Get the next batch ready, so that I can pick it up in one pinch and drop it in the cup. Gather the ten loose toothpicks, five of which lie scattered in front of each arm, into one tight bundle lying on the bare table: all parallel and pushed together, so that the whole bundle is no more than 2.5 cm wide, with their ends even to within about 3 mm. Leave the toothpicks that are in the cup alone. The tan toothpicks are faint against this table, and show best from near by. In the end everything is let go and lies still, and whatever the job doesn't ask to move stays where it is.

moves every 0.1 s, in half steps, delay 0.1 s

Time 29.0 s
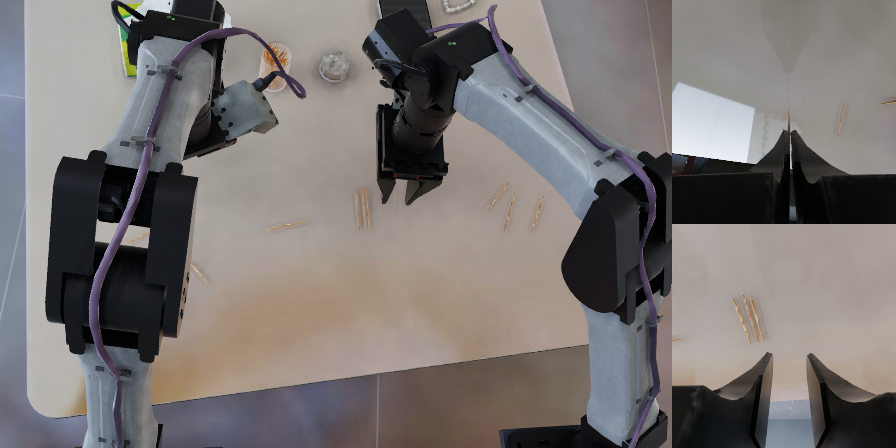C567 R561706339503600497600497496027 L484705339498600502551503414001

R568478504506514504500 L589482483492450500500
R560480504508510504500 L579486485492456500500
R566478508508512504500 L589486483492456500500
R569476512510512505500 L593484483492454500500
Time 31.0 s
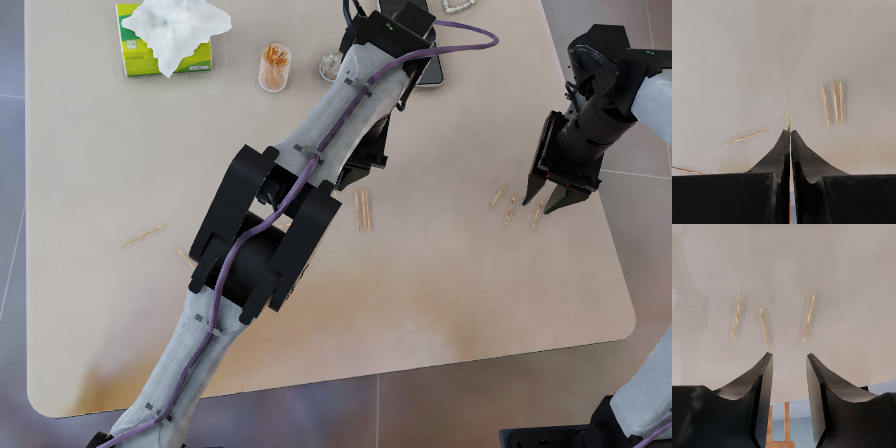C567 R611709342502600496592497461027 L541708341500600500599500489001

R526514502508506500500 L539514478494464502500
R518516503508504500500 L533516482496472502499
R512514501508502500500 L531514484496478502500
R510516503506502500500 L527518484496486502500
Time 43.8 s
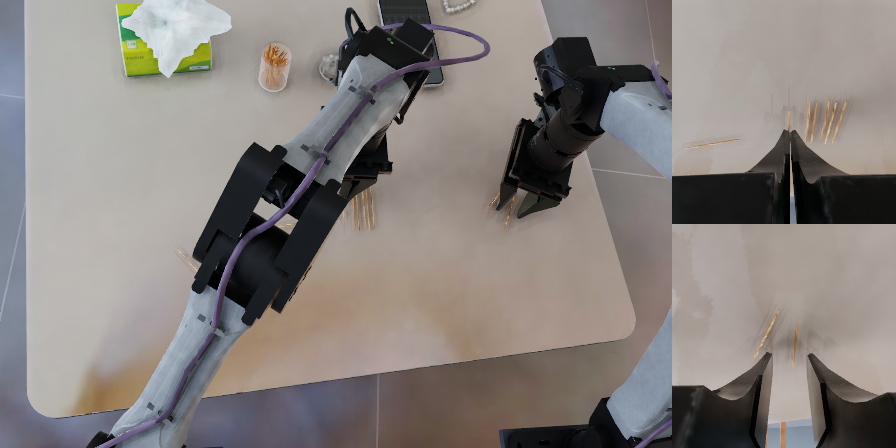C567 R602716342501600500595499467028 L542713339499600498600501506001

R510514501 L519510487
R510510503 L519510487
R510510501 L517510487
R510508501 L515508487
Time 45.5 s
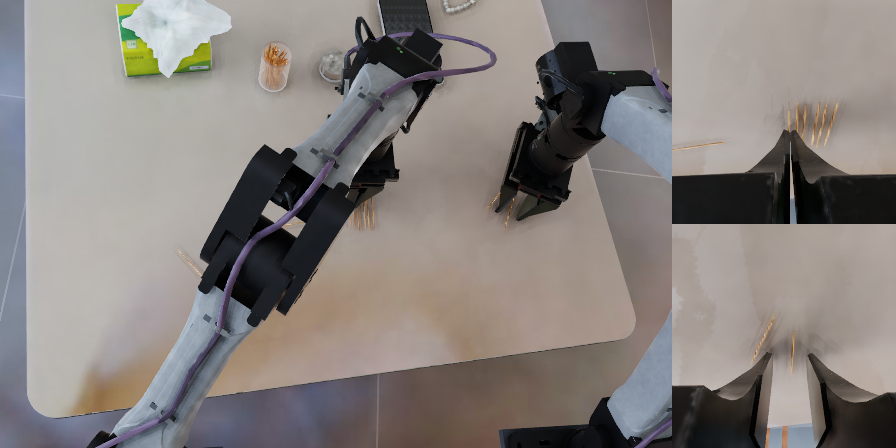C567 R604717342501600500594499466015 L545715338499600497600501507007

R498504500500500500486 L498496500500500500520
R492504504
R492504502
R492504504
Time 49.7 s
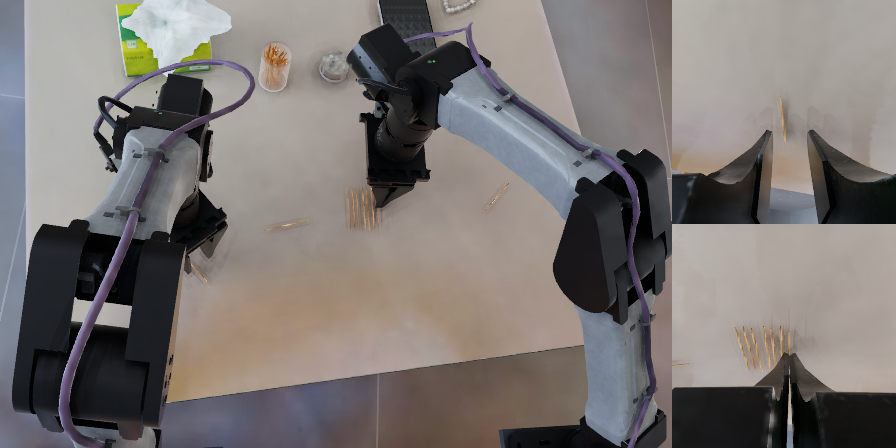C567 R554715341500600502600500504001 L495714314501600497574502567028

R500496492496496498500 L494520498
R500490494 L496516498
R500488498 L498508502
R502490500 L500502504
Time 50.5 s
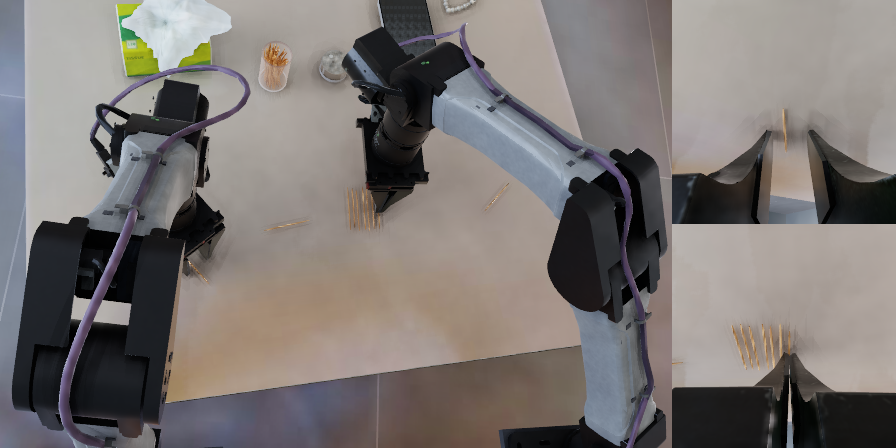C567 R554716339502600500600498507001 L495716314501600497572501569028

R500496502
R500496502
R500496502
R500496502
R500496502
R500496502
R500496502
R500496502
R498496502502500500528 L500500498500500500472
R498496500502500500528 L500500498500500500472
R498496500502500500521 L500500498500500500487
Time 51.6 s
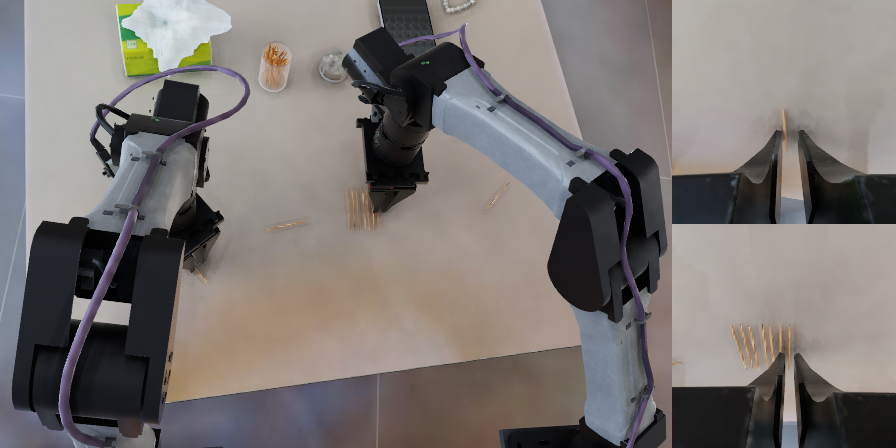C567 R554716339502600500600498507027 L495716314501600497572501569001

hold
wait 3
R500474502 L500476498
R500452502 L500450498
R504440502502508500500 L504432500500508500500
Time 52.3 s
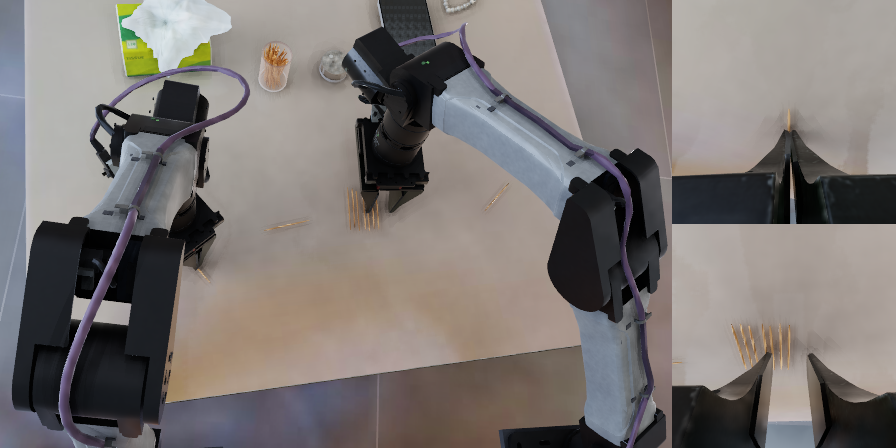C567 R554714340502600500600498507028 L495716313501600496572502569001

R508438500500516500500 L508414508504516500500
R530446500498528498500 L529416526506526500500
R550454503498538498500 L549428527504536500500
R570470508498542498500 L570450528502540500500
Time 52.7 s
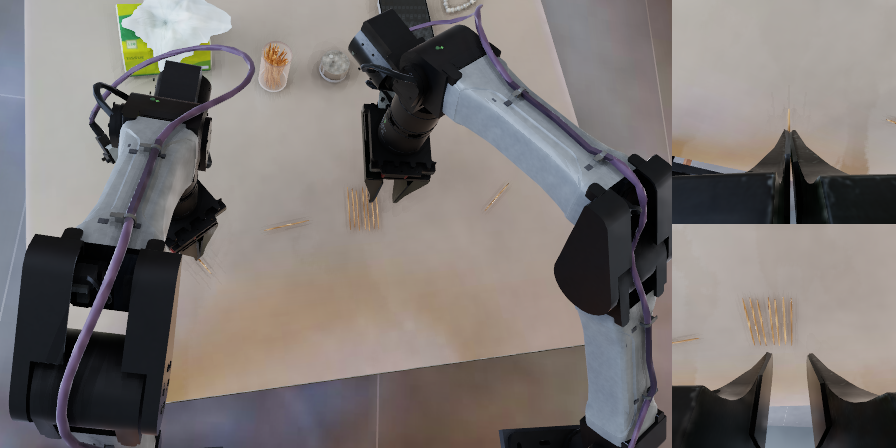C567 R554706340500600502600500499028 L497706316501600498576500565001

R586484511496542498500 L580472529498538502500
R586500509494538496500 L579490527494534502500
R580508511496534498500 L578492531496532502500
R576510510498534498500 L580488535498532502500
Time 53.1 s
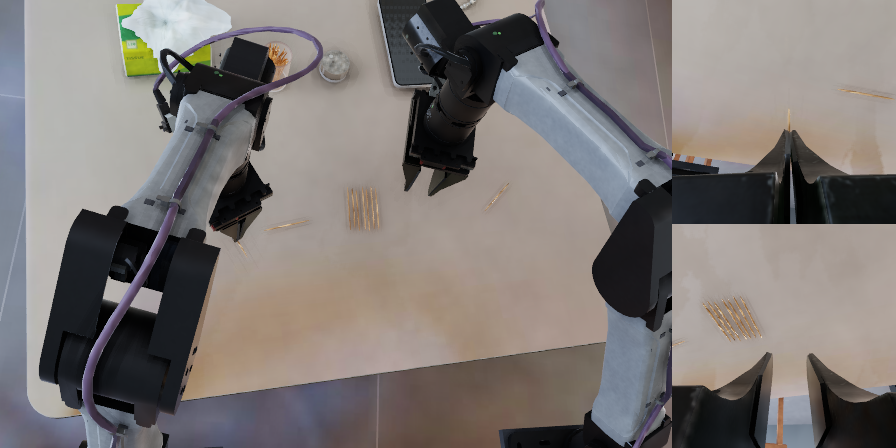C567 R568703342501600500598498480028 L509704321500600497585501552001

R571506514500532500500 L580486535500530500500
R571504522504532500500 L582488535500532502500
R573504524504532500500 L580490531498532502500
R571506520504532500500 L578490531498532502500
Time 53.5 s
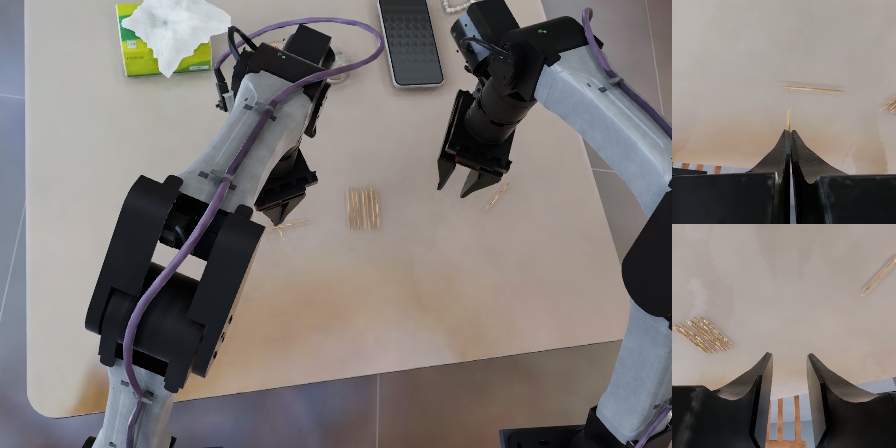C567 R579703344502600499594498466028 L522704328500600498591500541001

R573514520502532500500 L580496529498532502500
R573522518502532500500 L581500527496532502500
R573528518502530500500 L579504525496532502500
R565536518502534500500 L571514520496536504500
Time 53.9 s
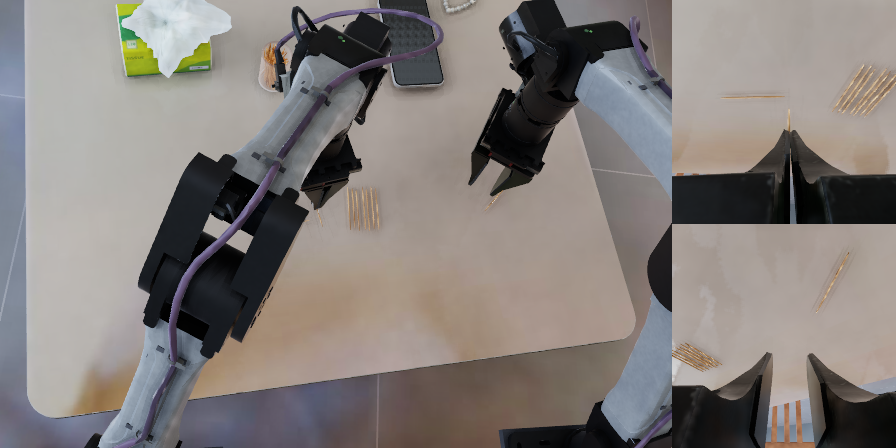C567 R591705346502600498588498452028 L535705335501600499596500529001

R555536517504534500500 L557520511496536504500
R537530516504530500500 L542518504496532504500
R525532513506526500500 L526522498496528504500
R515532513506524500500 L518520497498526502500
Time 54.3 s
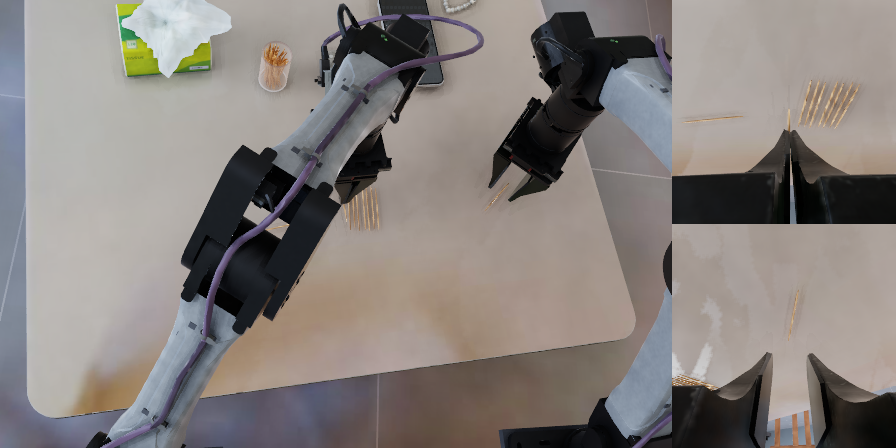C567 R598709347502600498580498441028 L542709337500600498598501517001

R512532509504520500500 L516516499498522502500
R509528513504514500500 L516514499500518500500
R507526516504510500500 L516514501502516500500
R507530514502508500500 L516510501502514500500
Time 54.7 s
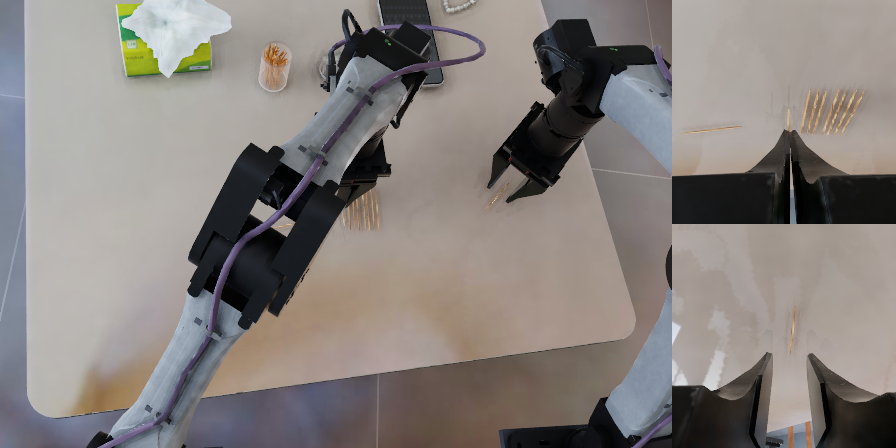C567 R599711348501600500577499437028 L541712337499600496599502513001

R508534506500508500500 L516514501502512500500
R510538501498508500500 L516518501502510500500
R510542497496506500500 L516518501502510498500
R510540497496506500500 L516520501502510500500
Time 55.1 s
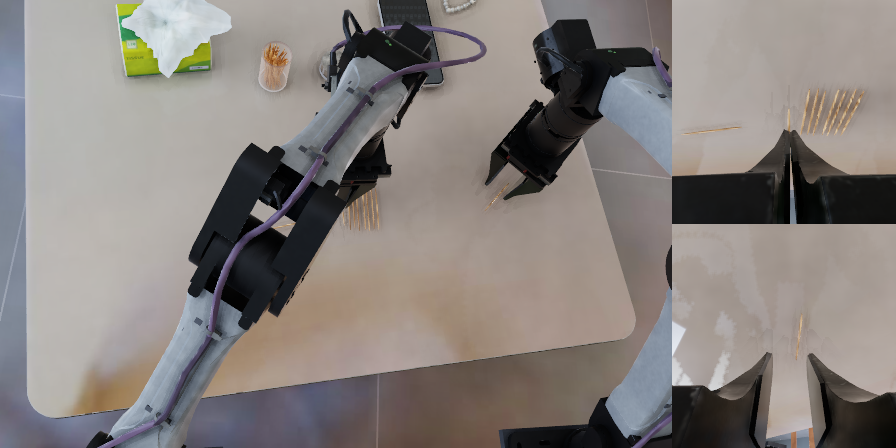C567 R598713349501600501577500436028 L542712337499600496599502512001

R510534499496506500500 L516518499502510500500
R510532499496506500500 L516514501502510500500
R510530497494506500500 L516514501502510500500
R510530497494506500500 L514514499502510500500
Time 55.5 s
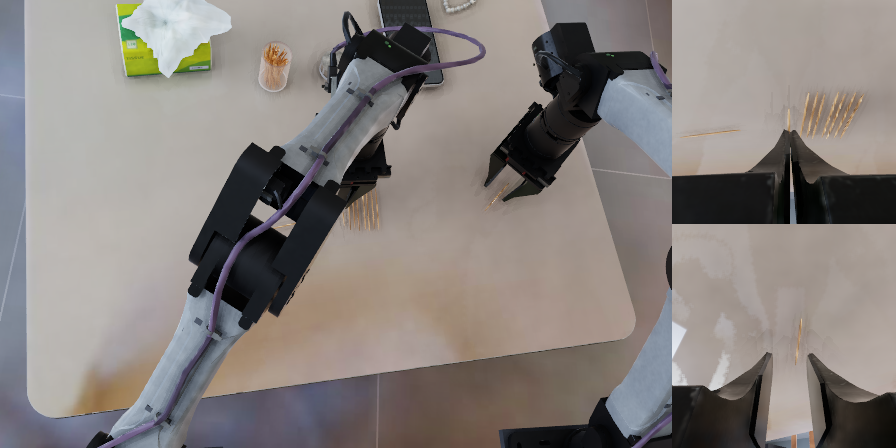C567 R598714349501600502577501436028 L542712337499600496599502512001

R510530495494506500500 L512512501502510500500
R508530494494506500500 L508506502502506500500
R508528494494504500500 L502502502
R502522496494504500500
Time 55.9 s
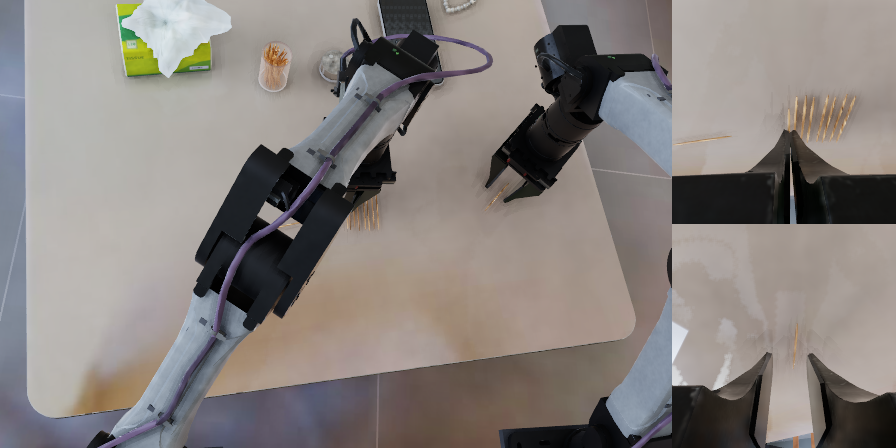C567 R600715349501600502576500435028 L544714336499600496600502508001

R500518496 L500498504
R500510498 L500498502
hold
hold
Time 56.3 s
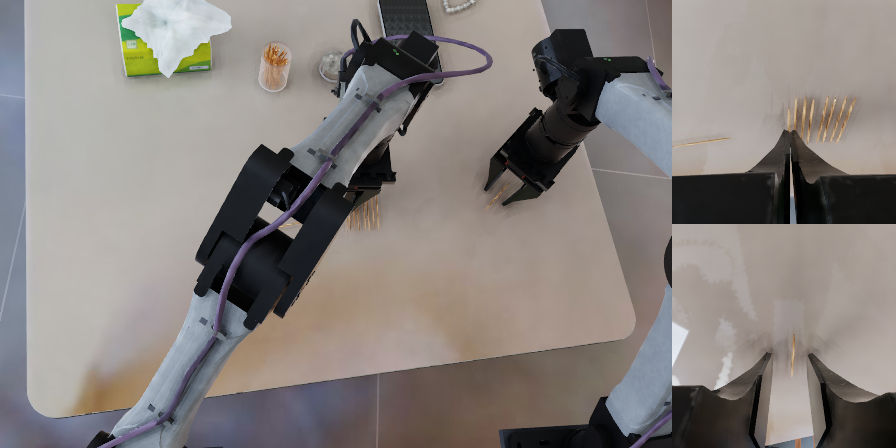C567 R600717349501600500575499434028 L544714336499600497600501507001

R500504498
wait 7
R500502498500500498472 L500498502500500500528
R500502498500500498472 L500498502500500500528
R498502502500498500486 L500498502500500500521
R498502504
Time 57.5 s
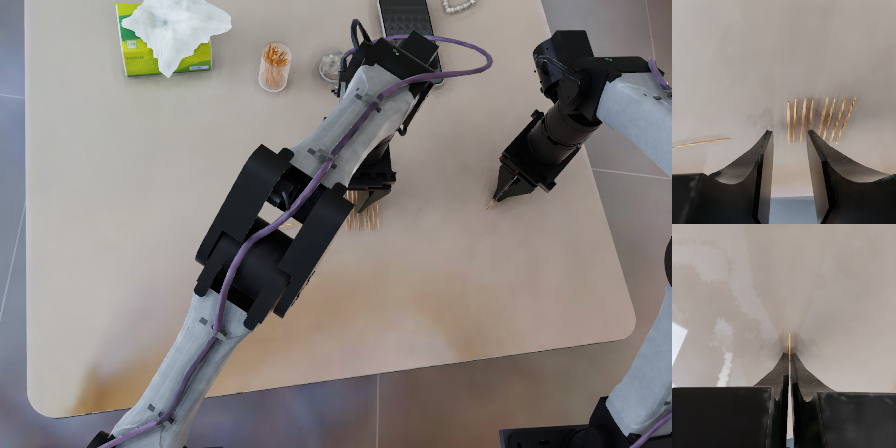C567 R600717348501600498575498433001 L544714336499600497600501507028

R498502506
R496502506
R496502506
R498478506 L500476500
R498454506 L500456500
R496434506504492500500 L494444496498512500500
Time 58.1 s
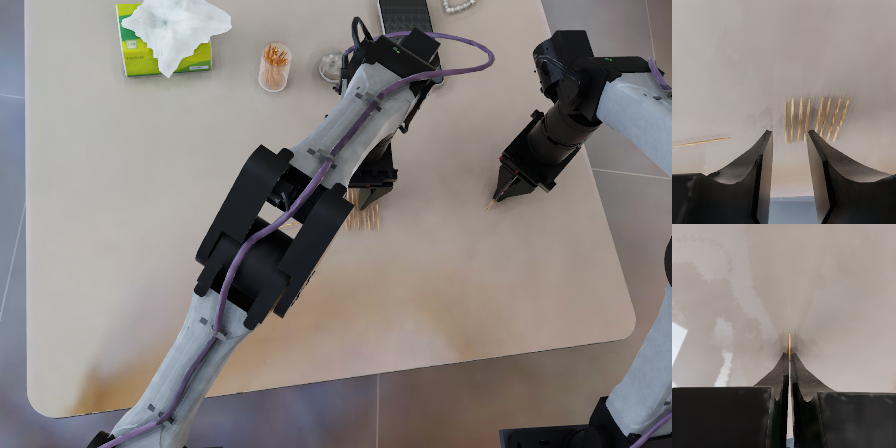C567 R600717348501600498575498433001 L545712338500600499600500507028

R492416504504486500500 L487446487494522504500
R480414495502476500500 L471458474492538506500
R469418486502468500500 L460466470492548508500
R447434477500460500500 L440480464492556508500
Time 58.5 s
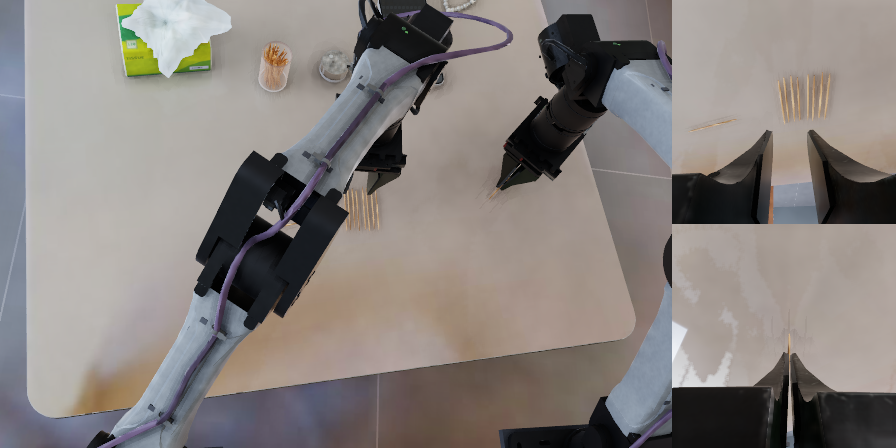C567 R599710350501600500578499437001 L544705339501600500600499494028

R434448472500458500500 L428482464494560506500
R425456474500458500499 L420478465496562504500
R425462476500460500499 L421468483504562496500
R427466476500460500499 L424468494508562492500
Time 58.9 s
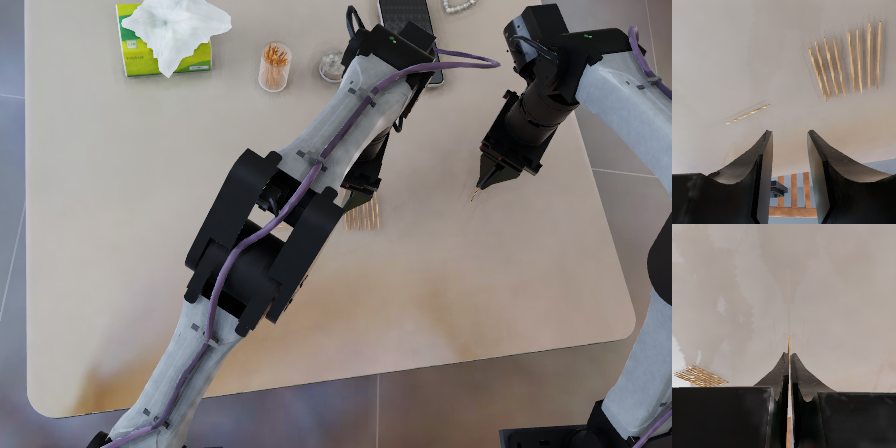C567 R587708348501600500588499452001 L533706332496600493594502466028

R429468476500460500499 L426472494508562492500
R429466476500460500499 L428478494508564494500
R427466478502460500499 L428480494508564494500
R427466478502460500499 L426482492508564494500
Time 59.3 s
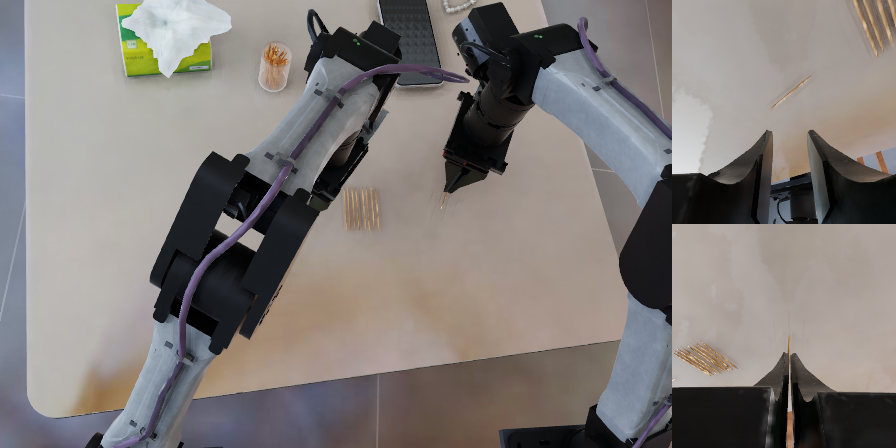C567 R575708345501600500595499468001 L522705329496600493581499441028

R427466476500460500499 L426480492508564494500
R429476478500460500499 L426492492510564495500
R435482476500462500499 L432504494510560495500
R457482477500470498499 L450506497508548496500
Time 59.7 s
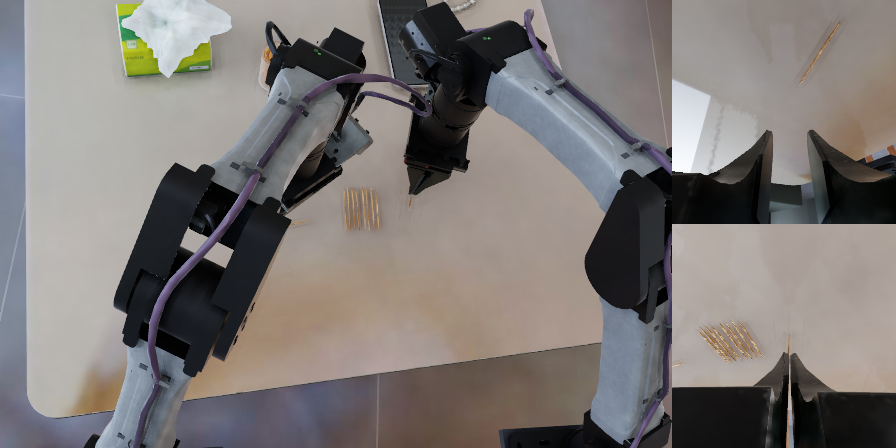C567 R562709343501600500599499485001 L510705326496600494560498420028

R467488482500472500499 L462504504508546496500
R475488488502472500499 L470500504510546497500
R479488491502472500499 L470494500508540496500
R480490495504474502499 L476486501508532496500
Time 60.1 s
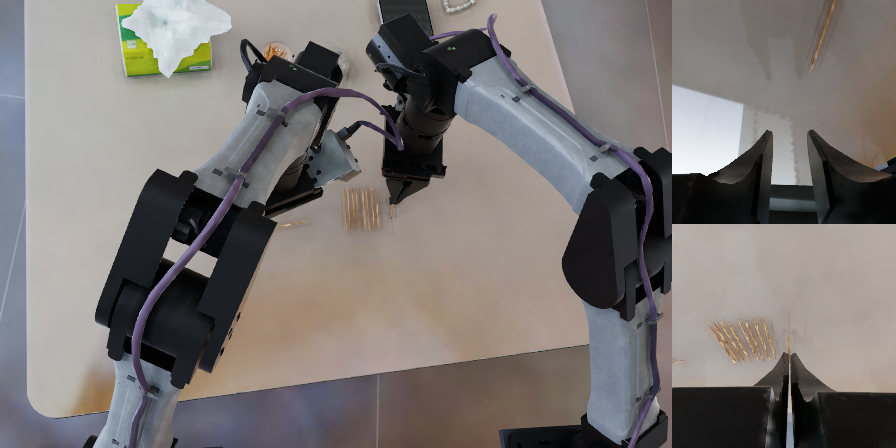C567 R558713341502600498600497495001 L505708326496600494542497409028

R482488499506478502499 L482482505508526496500
R486488503506480504499 L486482499508520496500
R488488503506484504499 L486482497506516498500
R488492501506486502499 L488484495506510498500
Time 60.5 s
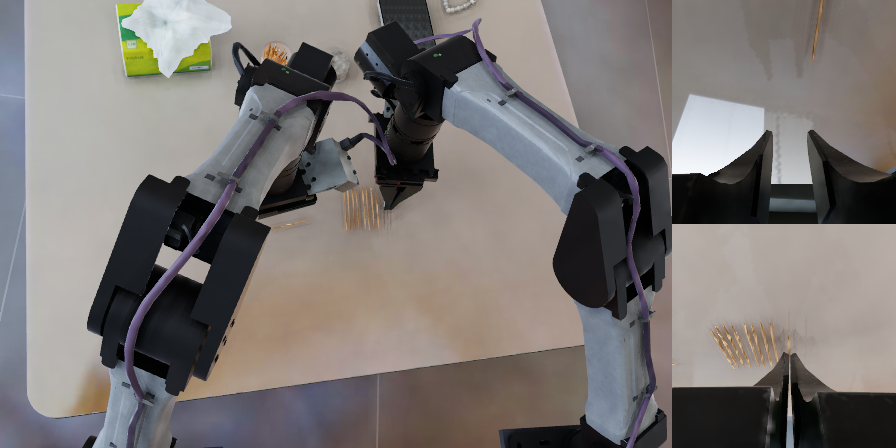C567 R557715340502600498600498501001 L504707327497600496532498405028

R490494499506488502499 L488484495506506498500
R492494498504488502499 L488486495506504498500
R494492496504490502499 L488486493
R494490496504490502499 L492486498
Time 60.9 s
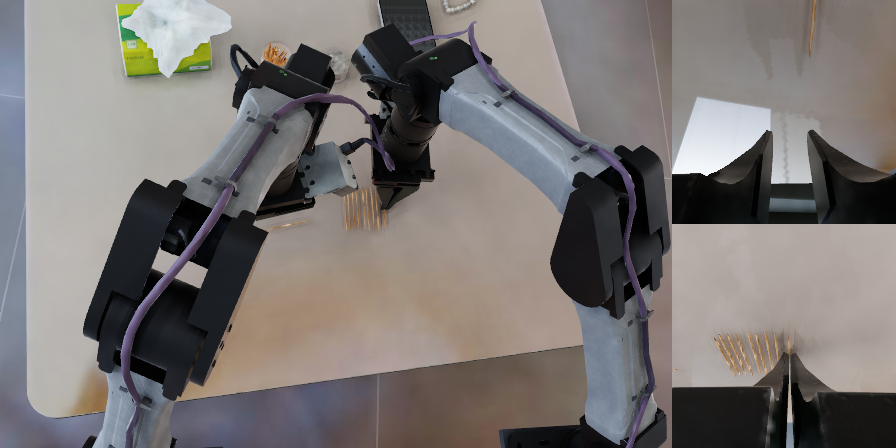C567 R556716341502600499600498502001 L503706327497600498529498404028

R494488496502490500499 L494492500
R494484496502490500499
R494484496504490502499 L498504498
R494484496502490502499
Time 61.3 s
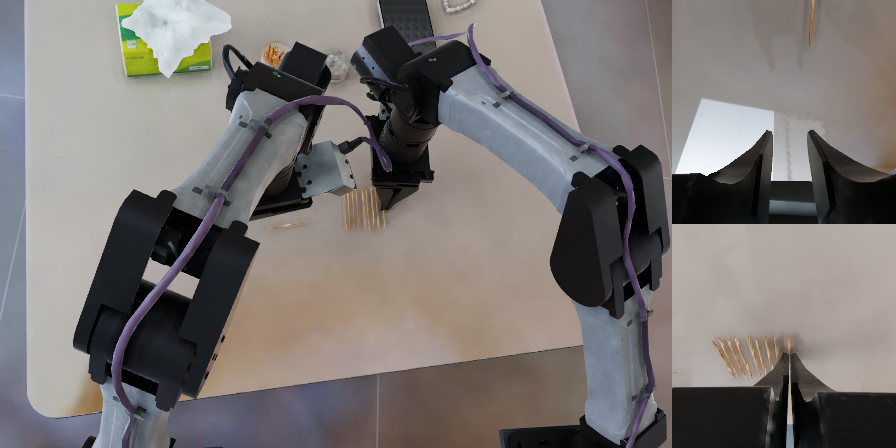C567 R556717341502600499600498502001 L503705327498600499529500404028

R494484496502490500499
R494484496502492500499
R496484496502494500499
R498486498
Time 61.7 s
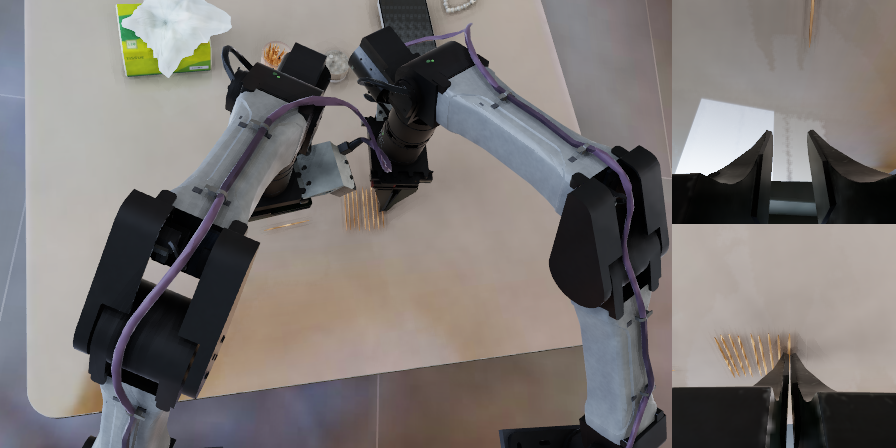C567 R555717340502600499600498507001 L503705327498600499529500404028

R502486502
R504486504
R504486504
R502486504
R502486504
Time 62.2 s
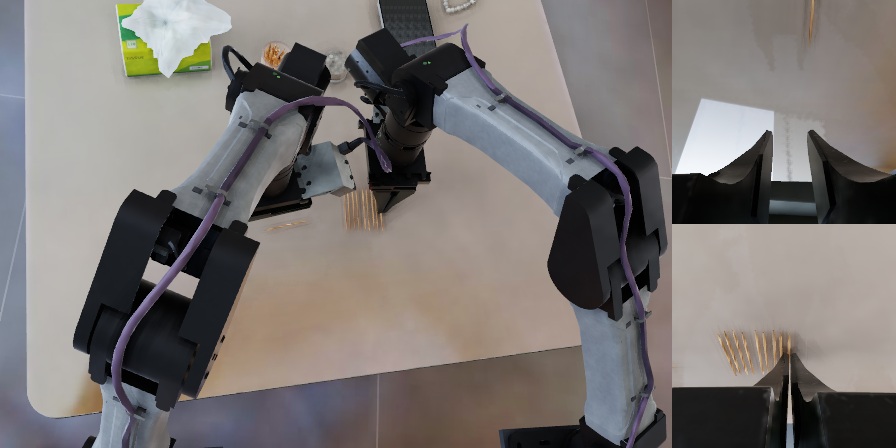C567 R555717340502600499600498507001 L503705327498600499529500404028

R502488504
R502490504
R500490502
R498490502
R498492502
R498492504
R498492504
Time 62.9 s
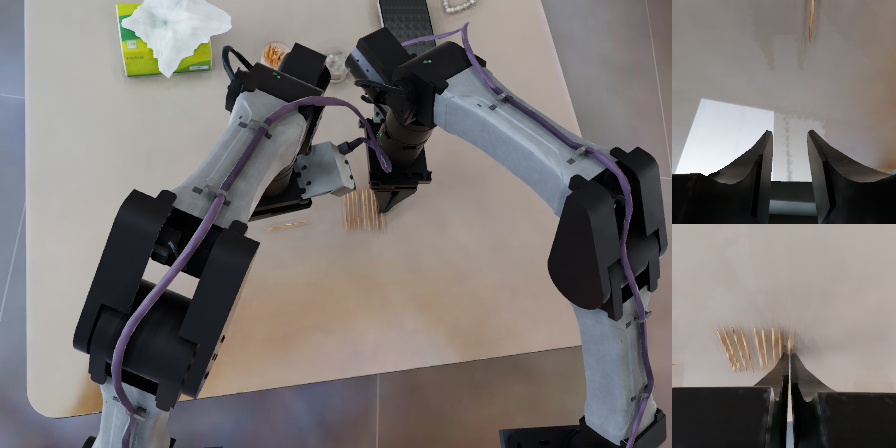C567 R555716340502600499600498507001 L503705327498600499529500404028

R498494502
hold
hold
hold
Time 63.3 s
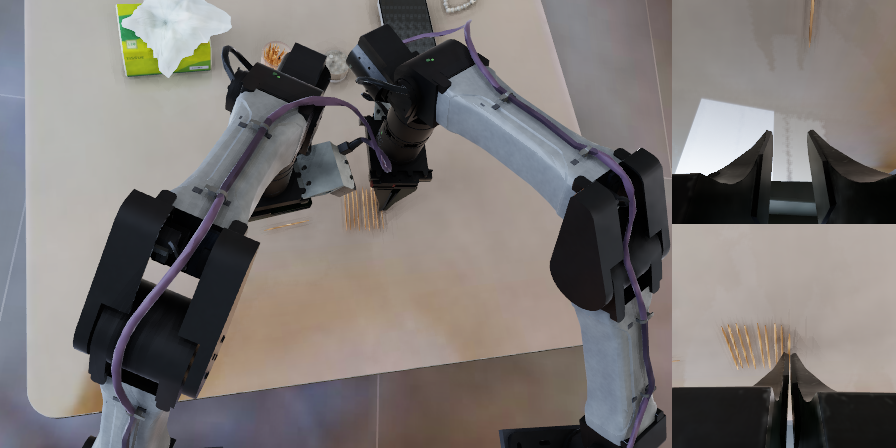C567 R555715340501600500600499507001 L503705327498600499529500404028

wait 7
R502502500500500500514
R502502500500500500507
R500502500500500500505
hold
